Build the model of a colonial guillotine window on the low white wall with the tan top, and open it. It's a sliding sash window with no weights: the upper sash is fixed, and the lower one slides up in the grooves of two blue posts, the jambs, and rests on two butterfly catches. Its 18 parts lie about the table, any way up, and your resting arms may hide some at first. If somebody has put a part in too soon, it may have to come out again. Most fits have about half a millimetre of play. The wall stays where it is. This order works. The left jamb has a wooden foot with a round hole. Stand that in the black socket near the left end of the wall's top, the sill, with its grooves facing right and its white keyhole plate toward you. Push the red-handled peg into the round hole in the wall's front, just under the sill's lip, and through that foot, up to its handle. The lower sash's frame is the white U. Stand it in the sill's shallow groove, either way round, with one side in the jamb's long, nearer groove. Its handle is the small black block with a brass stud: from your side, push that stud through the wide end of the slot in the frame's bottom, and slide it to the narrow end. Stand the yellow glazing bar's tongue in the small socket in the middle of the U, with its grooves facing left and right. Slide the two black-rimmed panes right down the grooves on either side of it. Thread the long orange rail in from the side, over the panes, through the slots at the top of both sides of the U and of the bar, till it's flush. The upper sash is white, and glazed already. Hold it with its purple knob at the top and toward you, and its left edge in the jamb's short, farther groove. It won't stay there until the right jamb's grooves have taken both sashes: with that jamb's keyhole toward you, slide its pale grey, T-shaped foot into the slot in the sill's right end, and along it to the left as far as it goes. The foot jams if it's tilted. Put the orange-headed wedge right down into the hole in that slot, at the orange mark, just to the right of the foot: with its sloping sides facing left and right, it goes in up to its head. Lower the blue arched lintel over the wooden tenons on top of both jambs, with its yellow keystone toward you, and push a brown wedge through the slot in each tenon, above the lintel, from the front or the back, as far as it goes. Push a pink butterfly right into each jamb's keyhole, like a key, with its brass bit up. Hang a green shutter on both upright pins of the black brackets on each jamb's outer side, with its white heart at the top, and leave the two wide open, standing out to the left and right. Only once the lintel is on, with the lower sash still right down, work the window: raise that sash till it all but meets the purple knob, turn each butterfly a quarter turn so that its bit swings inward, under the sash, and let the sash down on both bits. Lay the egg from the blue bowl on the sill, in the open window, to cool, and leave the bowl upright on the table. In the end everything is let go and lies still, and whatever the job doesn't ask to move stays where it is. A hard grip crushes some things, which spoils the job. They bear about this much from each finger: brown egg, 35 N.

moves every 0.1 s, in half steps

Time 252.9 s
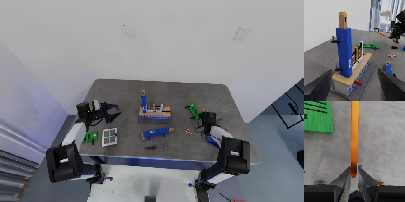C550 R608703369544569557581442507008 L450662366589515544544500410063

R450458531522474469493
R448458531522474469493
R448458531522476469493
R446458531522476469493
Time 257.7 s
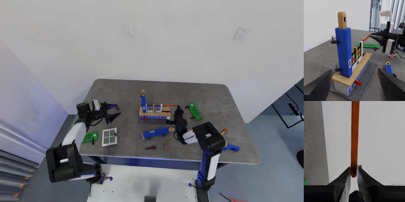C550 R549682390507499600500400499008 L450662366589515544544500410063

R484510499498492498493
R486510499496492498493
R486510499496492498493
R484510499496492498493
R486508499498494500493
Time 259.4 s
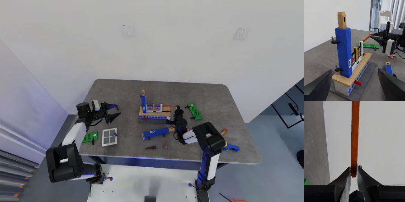C550 R549683390506500600501400500008 L450662366589515544544500410063

R490500501
R490502501
R490500501
R496498500
R500498500498494496494
R506496502498494496494
R512496501498496494494
R512498501
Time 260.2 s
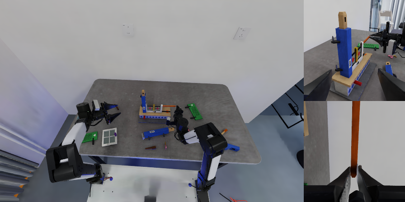C550 R546683390498503600498400503008 L450662366589515544544500410063

R524494503502508498493
R538496502500516500493
R538496502500516500493
R538496502502518500493
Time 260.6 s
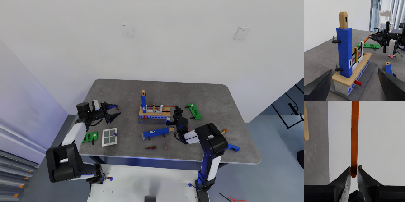C550 R545683390495503600498400503008 L450662366589515544544500410063

R538496504502518500493
R538496502502518500493
R536498502502518500493
R530498502502516500493
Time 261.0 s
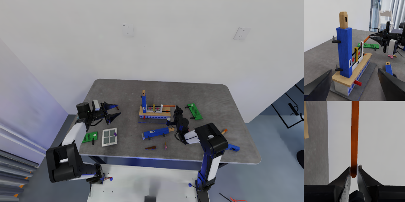C550 R547683390497503600497400502008 L450662366589515544544500410063

R526498503502514502493
R516498501500508502493
R512498501500506500493
R512498501500506500493
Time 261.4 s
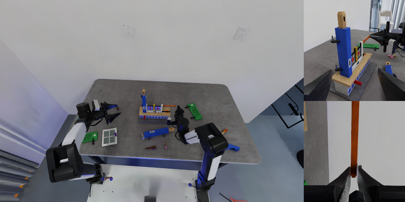C550 R549683390500503600497400503008 L450662366589515544544500410063

R506498500
R496494500
R490494501
R490494501
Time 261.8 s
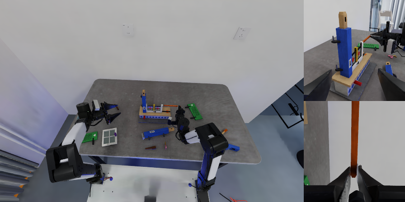C550 R551683390504503600496400503008 L450662366589515544544500410063

R492494500
R494494500
R498496500
hold
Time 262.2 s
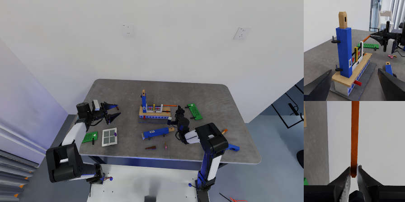C550 R550683390502503600497400503008 L450662366589515544544500410063

hold
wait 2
R500502500500498502493
R500504500502494504493
R502504500500494504493
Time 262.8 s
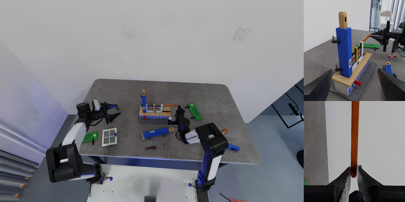C550 R550682390500501600499400501008 L450662366589515544544500410063

R500506498
R500506498
R500504500
hold
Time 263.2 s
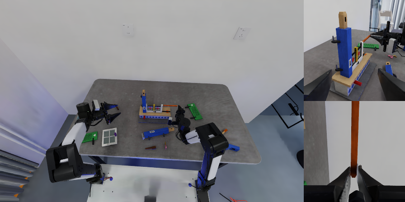C550 R550683390499501600499400501008 L450662366589515544544500410063

R500504500
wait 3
R502502500
R502504500
hold
hold
R496502500
R492502500
R488500501
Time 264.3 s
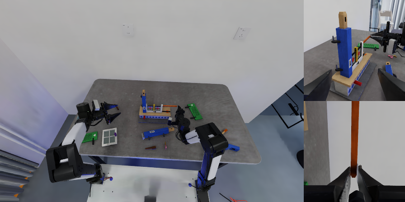C550 R549683390498502600499400502008 L450662366589515544544500410063

R488500501
R494502500
hold
hold
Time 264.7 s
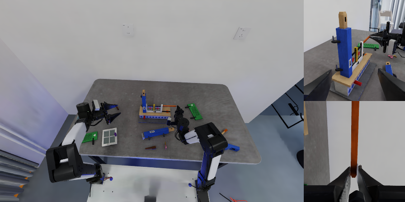C550 R548683390498502600499400502008 L450662366589515544544500410063

hold
R496500502500500502493
R492500500
R492500500
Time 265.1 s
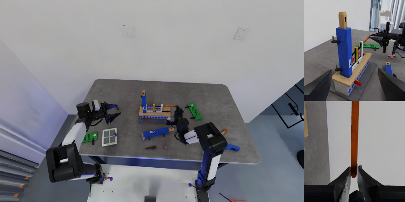C550 R547683390498502600500400502008 L450662366589515544544500410063

R496500500
hold
hold
R488500501498500502493
R476500501
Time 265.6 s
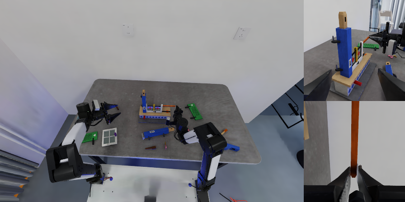C550 R545683390498503600500400503008 L450662366589515544544500410063

R468502502
R470500502
R470500500
R472500499
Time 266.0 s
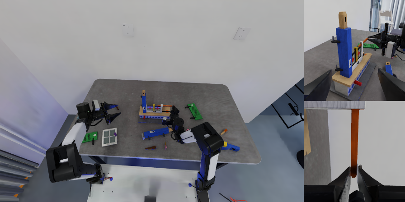C550 R539684390498503600501400503008 L450662366589515544544500410063

R470500502
R472500501
R470500502
R472500501
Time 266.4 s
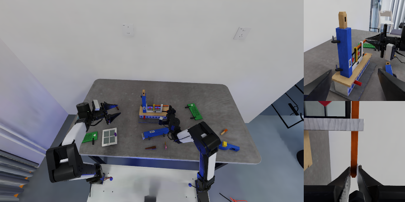C550 R534684391498503600501400503008 L450662366589515544544500410063

R472500499
R472498499
R482498501
R484500501
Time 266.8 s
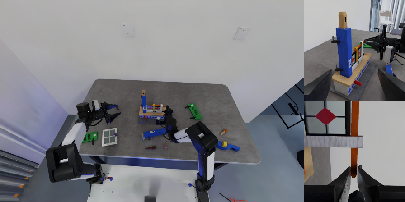C550 R529684391498503600501400503008 L450662366589515544544500410063

R484500501
R482500501
R488500501
R488498501
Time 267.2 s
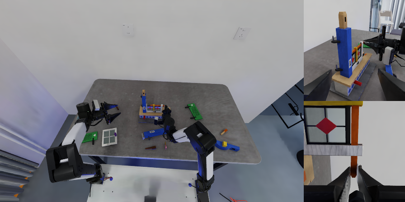C550 R526684391498503600501400503008 L450662366589515544544500410063

R486500501
R484500501
R490500501
hold
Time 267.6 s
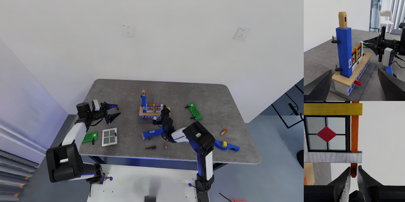C550 R524684391498503600501400503008 L450662366589515544544500410064

hold
hold
R500500500498500498514
R500500500498500500511
R500500500500500500507
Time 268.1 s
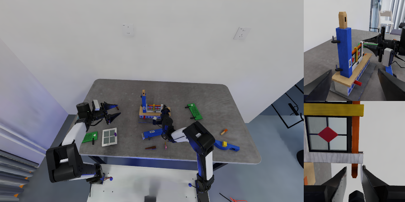C550 R524684391498503600500400503018 L450662366589515544544500410064

hold
hold
hold
R512500499
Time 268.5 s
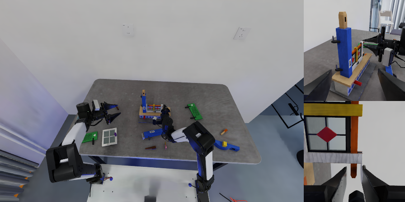C550 R524684391498503600500400503018 L450662366589515544544500410064

R524500501
R532498500
R532498500
R516498503500484500482
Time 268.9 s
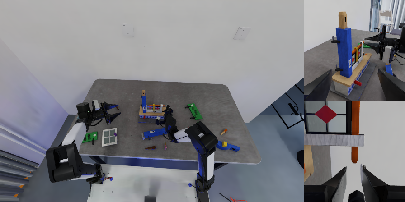C550 R530684391498503600500400503012 L450662366589515544544500410064

R504498508500470500482
R494498508502460500495
R492498508502458500500
R492498506502458500500
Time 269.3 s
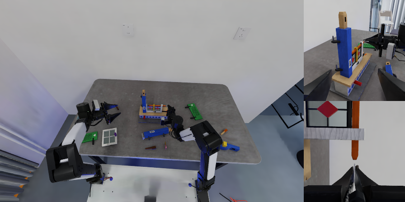C550 R531684393476503597500400503000 L450662366589515544544500410064

R492498504500458500500
R482498501500472500500
R472500499500486500500
R470502498
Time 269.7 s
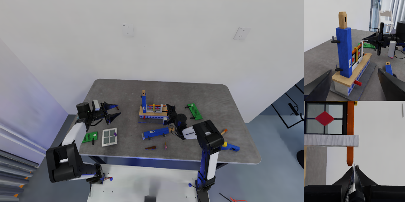C550 R528682394462502592500400502000 L450662366589515544544500410064

R474508499
R486508501
R488508501
R488508503
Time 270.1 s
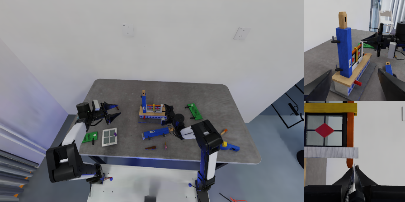C550 R524682394461502592500400502000 L450662366589515544544500410064

R484508501
R492508500
R492508500
R488508503
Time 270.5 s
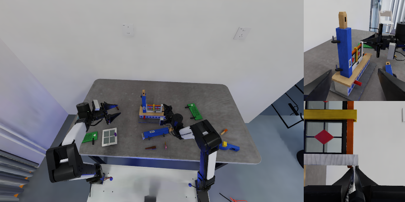C550 R522682394461502592500400502000 L450662366589515544544500410064

R486508501
R492510500
R494510498
R494508498
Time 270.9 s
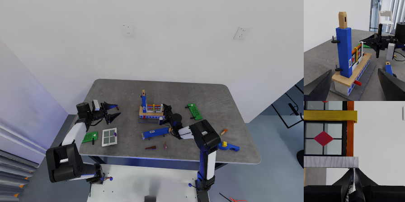C550 R522682394463502593500400502000 L450662366589515544544500410064

R494508498
R494508498
R494506498
R494506498
R494504496
R494502496
R494502496
R494502496
R494502498
R496502498
R496502498
R496500498
R496500498
R496502498
R496502498
R496500498
